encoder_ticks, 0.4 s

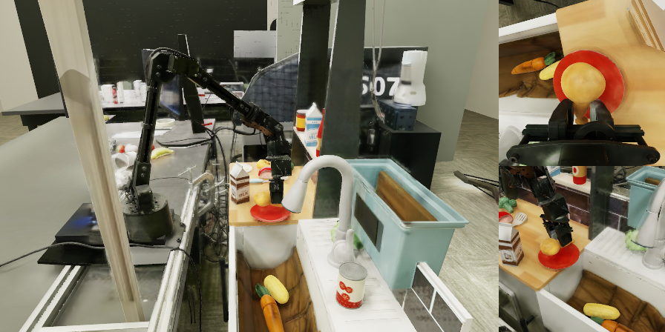R joints 24 15 23 -20 60 44, 285 77 183, 3 -32 -95, 16 94 -31, 19. Camera 189 -618 543, 4 93 -37, 100 -5 -2
2324,2218,2312,1820,2729,2553,19

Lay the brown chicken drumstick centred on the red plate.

2324,2219,2329,1807,2707,2546,13
